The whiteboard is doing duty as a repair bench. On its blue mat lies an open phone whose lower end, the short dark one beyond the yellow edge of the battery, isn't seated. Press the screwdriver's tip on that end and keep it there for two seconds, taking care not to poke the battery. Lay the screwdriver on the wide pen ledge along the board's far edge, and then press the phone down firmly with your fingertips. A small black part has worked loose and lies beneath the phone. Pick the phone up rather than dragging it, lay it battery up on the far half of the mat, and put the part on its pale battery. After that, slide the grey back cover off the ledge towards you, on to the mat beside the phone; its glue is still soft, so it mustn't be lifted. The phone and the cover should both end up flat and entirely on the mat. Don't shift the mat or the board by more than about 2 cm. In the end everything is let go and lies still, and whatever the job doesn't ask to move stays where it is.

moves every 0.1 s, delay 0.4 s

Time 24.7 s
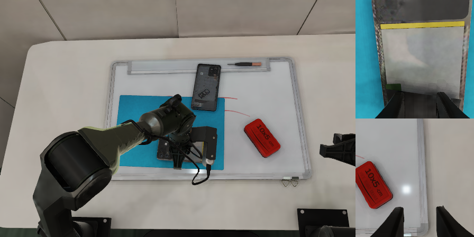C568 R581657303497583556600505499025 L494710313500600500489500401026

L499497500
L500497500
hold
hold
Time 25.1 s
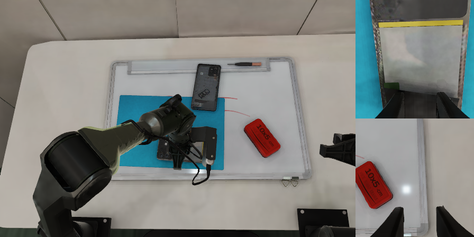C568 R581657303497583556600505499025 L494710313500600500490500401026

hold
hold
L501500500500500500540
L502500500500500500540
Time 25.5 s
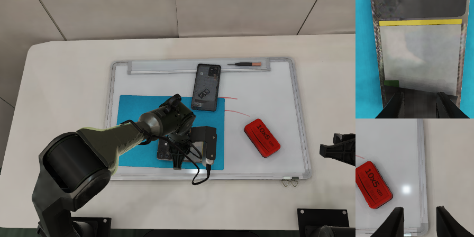C568 R581657303497583556600505499025 L494709313500600500490500400026

L504500500500500500540
L505500499500500500538
L504500499500500500525
L504501499500500500510
L503506499
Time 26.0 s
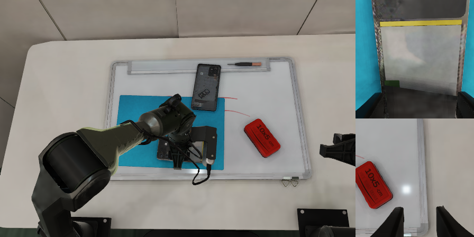C568 R581657303497583556600505499025 L494709313500600500490500400065

L502511499
L501515499
L500520499
L500517499
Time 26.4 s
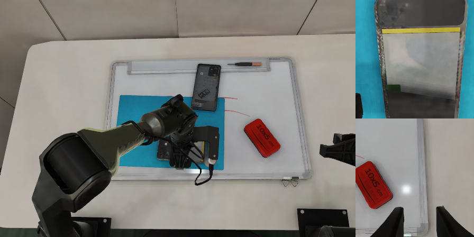C568 R581657303497583556600505499025 L495708313501600500490500400096

L498514498
L498510497
L497509497
L497509497
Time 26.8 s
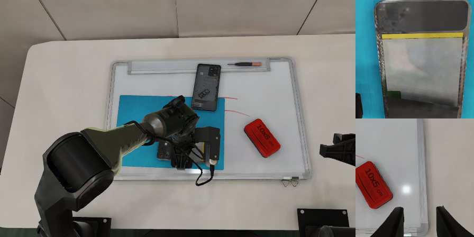C568 R581657303497583556600505499025 L496710313501600501490501400096

L497509497
L498508498
L499505499
L500502499
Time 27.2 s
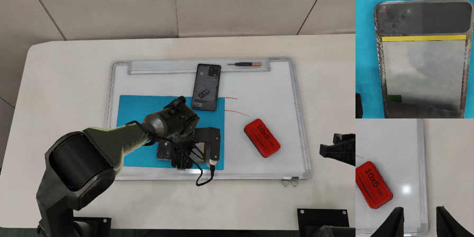C568 R581657303497583556600505499025 L496711313501600501490501400096

hold
hold
hold
L500500500499500500460
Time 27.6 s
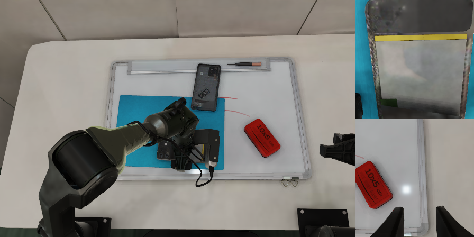C568 R581657303497583556600505499025 L496713313500600500490500400096

L500500500499500500460
L500500500500500500460
L500500500500500500460
L500500500500500500460
L500500500500500500460
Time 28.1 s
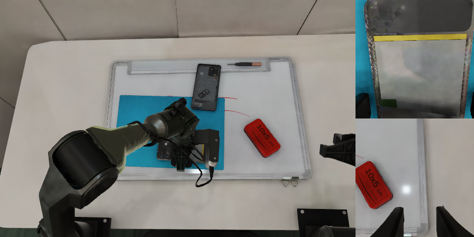C568 R581657303497583556600505499025 L495713313500600500490500400077

L500488500
L500476500
L495466509
L491458519
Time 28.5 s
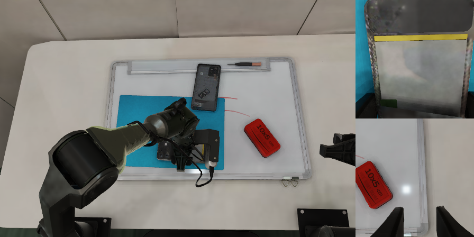C568 R581657303497583556600504499025 L495713313500600500490500400072

L481466536502499498490
L471478549502498498490
L465487556502498499490
L463491557
L464496554502499500490
